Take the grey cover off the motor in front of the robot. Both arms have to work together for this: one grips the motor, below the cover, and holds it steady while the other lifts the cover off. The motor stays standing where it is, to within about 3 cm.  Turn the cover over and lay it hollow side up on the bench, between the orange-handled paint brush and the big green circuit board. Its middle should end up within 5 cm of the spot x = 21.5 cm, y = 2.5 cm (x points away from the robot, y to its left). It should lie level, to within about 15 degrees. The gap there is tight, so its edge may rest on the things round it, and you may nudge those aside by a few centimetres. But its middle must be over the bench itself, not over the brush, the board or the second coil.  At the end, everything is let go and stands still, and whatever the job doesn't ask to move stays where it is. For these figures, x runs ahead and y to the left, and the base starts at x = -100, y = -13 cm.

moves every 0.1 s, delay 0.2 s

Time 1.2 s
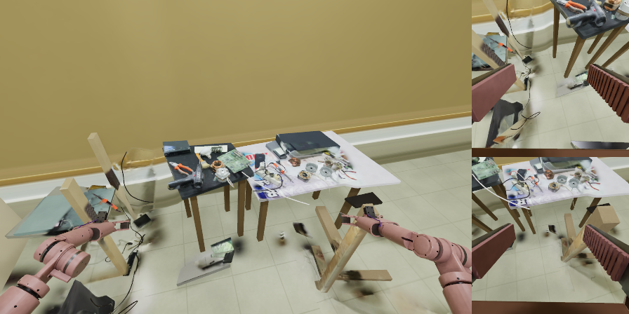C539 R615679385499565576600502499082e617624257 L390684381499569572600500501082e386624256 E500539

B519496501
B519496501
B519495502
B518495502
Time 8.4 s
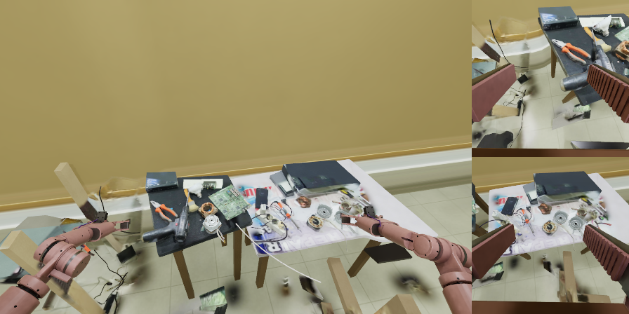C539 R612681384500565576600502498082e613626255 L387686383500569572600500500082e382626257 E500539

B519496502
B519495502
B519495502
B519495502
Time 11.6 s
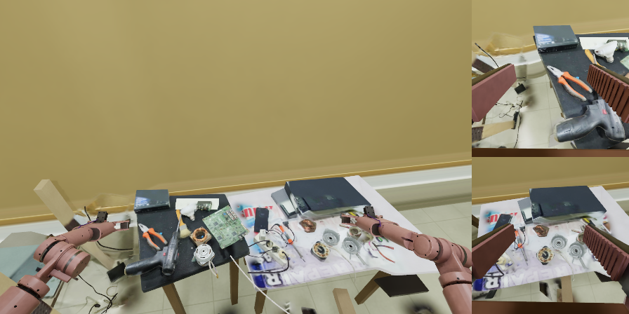C539 R608684385499565576600502500082e611629256 L383689381499569572600500502082e379629255 E500539

hold
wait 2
R495500499500498500500 L504501498501501500500
R489500497500497500500 L507501496503501499500
R487500497500497500500 L508502494504501499500
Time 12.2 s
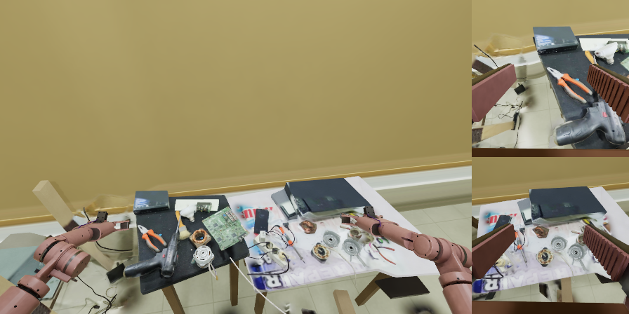C539 R613682384500565576600502499082e614628256 L388687381499569572600500501082e383627256 E500539

R487501497500496500500 L508504493503501500500
R486501496500496500500 L508504493503501499500
R487501496500496500500 L508503494503502499500
R487501497500496500500 L507503494503502499500
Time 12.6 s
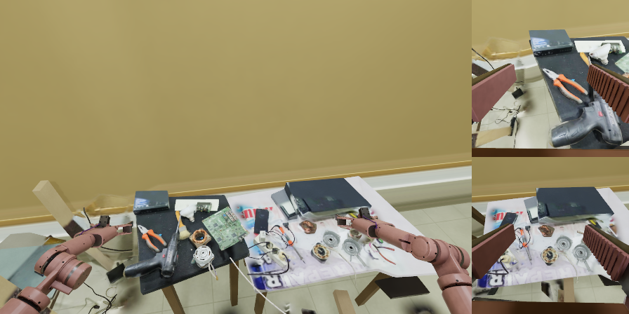C539 R607682383495565575600502505082e615627255 L392688379501565576600499499082e386627251 E500539

R488500497500497499500 L507503494503501499500
R487500497500497499500 L508504494503501500500
R486501496500496500500 L508503494503501499500
R486501496500496500500 L508503493503501499500
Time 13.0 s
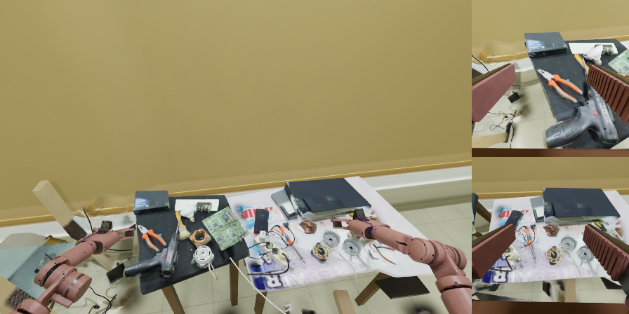C539 R602682382492565575600501510082e615627254 L394689377504561579600498496082e388627246 E500539

R487501496500497500500 L508503494503501500500
R487501497500497500500 L508504494503501499500
R486501497500496500500 L508503494503502499500
R486500496500496500500 L508504493503502500500
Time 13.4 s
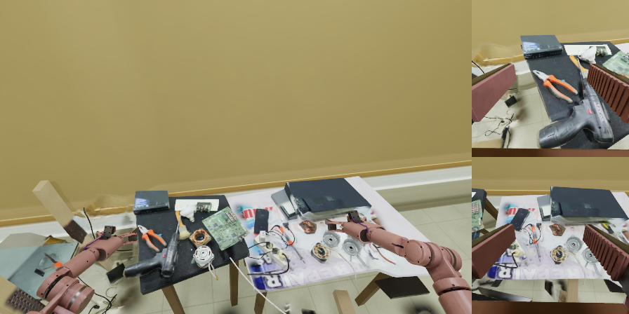C539 R596683380488565575599501515082e615627253 L398689375506557582600497495082e393627242 E500539

R488500496500496500500 L508503494503501499500
R488501497500497500500 L507503494503501499500
R487501497500497500500 L508504494503501500500
R486500497500496500500 L509504494503501499500
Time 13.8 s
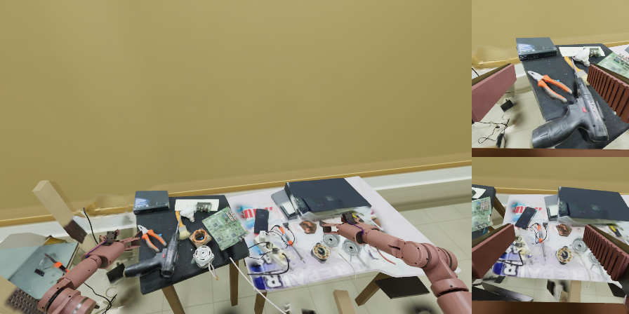C539 R589683378483565574598501521082e615627253 L402691372509552585600496492082e397626239 E500539

R487501496500496500500 L508503494503501499500
R487501496500497500500 L508503494503501499500
R487501497500497500500 L509504493503502499500
R486501497500496500500 L508504493503502500500
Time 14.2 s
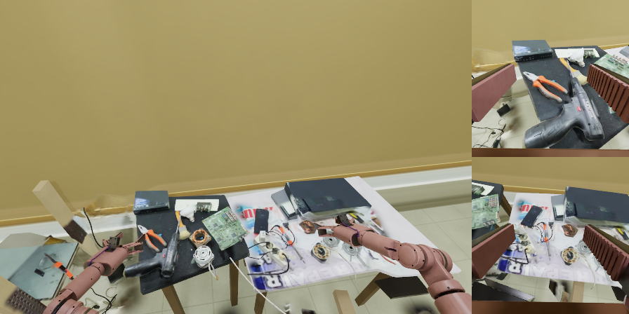C539 R584683377480565573597501526082e615627252 L405692370511548587599495490082e401625237 E500539

R487500497500497500500 L508503495503501500500
R487500497500497500500 L508503495503501499500
R486501496500496500500 L508504494503501499500
R487501496500497500500 L508504494503501499500
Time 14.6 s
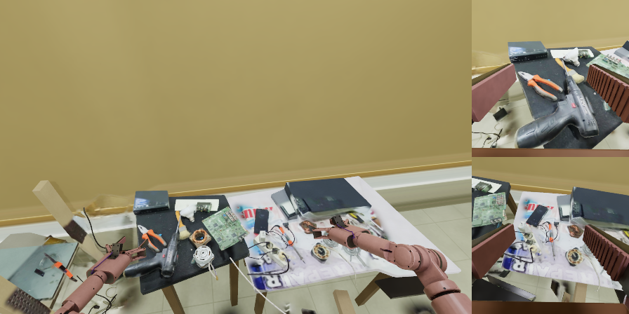C539 R578684375476565572595501531082e615627253 L410693367514543589599495487082e405624236 E500539

R487501497500497500500 L509503494504501499500
R486500497500496500500 L509504494504501500500
R487500497500497499500 L509504494503501499500
R487501497500497500500 L508504494503502499500
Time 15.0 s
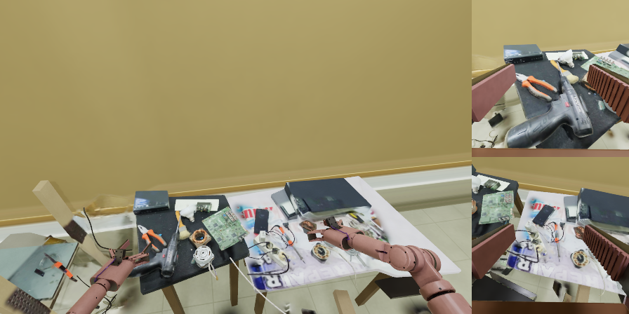C539 R572684374472565570593501536082e614627253 L413695364516538591599495485082e408624236 E500539

R486501497500497500500 L508504494503502500500
R487501497500497500500 L508504494502501500500
R486501496500496500500 L508503495503501499500
R487501496500497500500 L509503495503501499500e495502502
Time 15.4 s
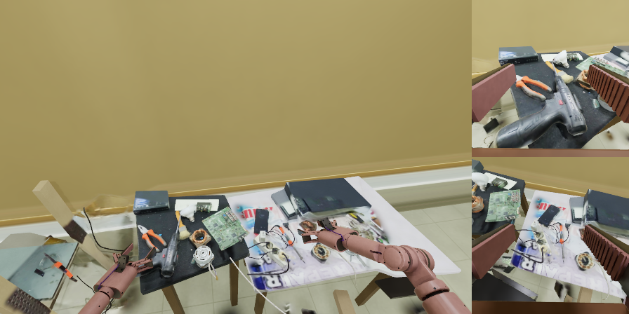C539 R566684372469566569592501540082e613627253 L417696362519533592598495482082e409624237 E500539

R487501497500497500500 L509504494503501499500e494502502
R487501497500496500500 L510504494503502499500
R487500497500497500500 L509505494503502500500
R486501497500497500500 L509504494503501500500
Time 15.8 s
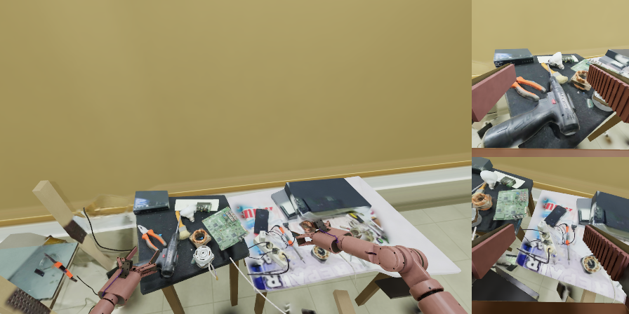C539 R560685371465566567589501545082e612627254 L421698359520528594598494480082e408624238 E500539

R487501497500497500500 L508504495503501499500
R488501497500497500500 L508504495503501499500
R486501497500497500500 L508504496503501500500
R487501496500497500500 L509504496503502500500
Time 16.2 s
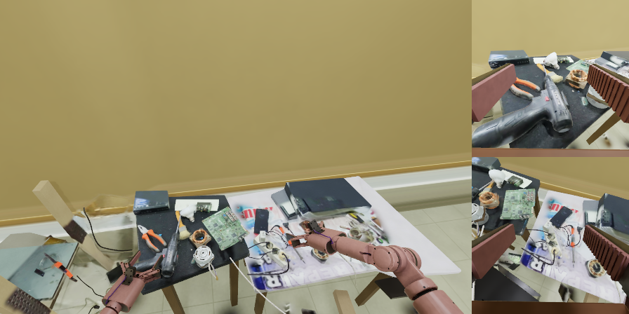C539 R555685370463566565587501549082e612627255 L425699356522524595597494478082e408625241 E500539

R486501496500497500500 L509505495502502499500
R486501497500497500500 L509505495502501499500
R486501497500497500500 L509504495503501500500
R487501497500497500500 L509504495503502500500
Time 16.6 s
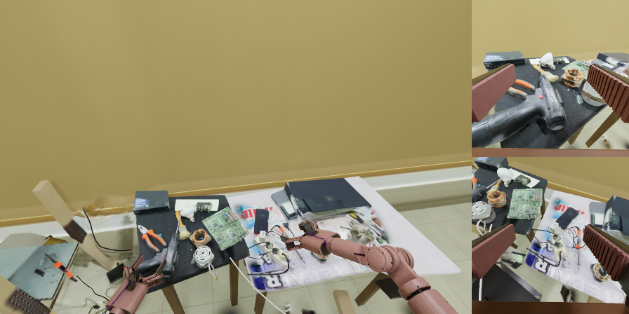C539 R549686368460566564585501553082e610627256 L428701354524520595597494476082e406626247 E500539

R487501497500497500500 L509504495503502499500
R487501498500497500500 L509505496503501499500
R487501497500497500500 L510505498503502500500
R487503497500497500500 L509507495503501500500
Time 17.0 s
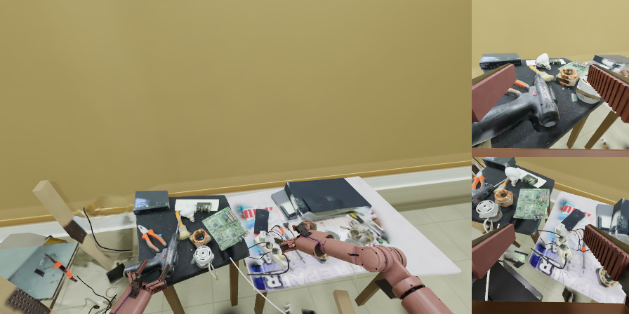C539 R543686367457566562582501557082e609628257 L432703351526515595597494474082e405627258 E500539

R486502497500497500500 L509507495502501499500
R486502498501497500500 L509507495502501499500
R486502497500497500500 L510505495504502500500e500518486
R486503498 L508508495503501500500e499519483
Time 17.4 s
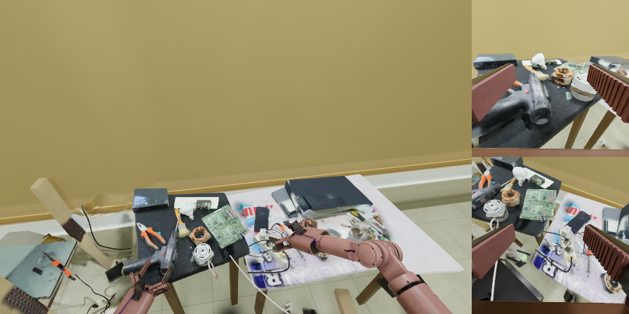C540 R538683364453566559578500562082e609629258 L436702346526511596597495474082e408628256 E500539

R487502499501498500500 L507507495503501499500
R487502497500497500500e495518504 L512506494503503499500e505516489
R487504497500497500500 L508509495502501500500e507517486
R486503498500497500500 L506508495502500500500
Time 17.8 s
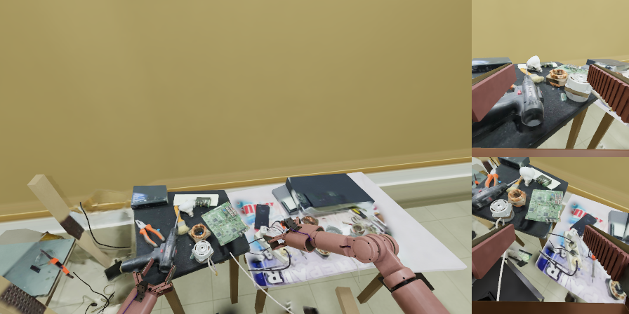C540 R530677358452566558577500564082e603628254 L438696341530506595595496470082e405628251 E500539

R486503498500497500500 L507508495503501499500
R486502498 L508508496503501499500
R487504498500498501500 L508509496502501500500
R486503497500497501500 L509508495502501500500
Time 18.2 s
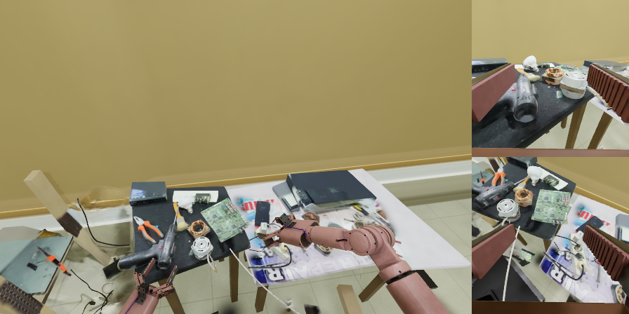C540 R524673361449566555574500568082e600630261 L441695343531502595595496469082e406630252 E500539

R487502497500497500500e493517507 L511507496503502499500e501518486
R487504498500497500500 L507509497503501499500e500520482
R487504499501497500500 L504510496502501500500
R487504499 L506510496502501500500
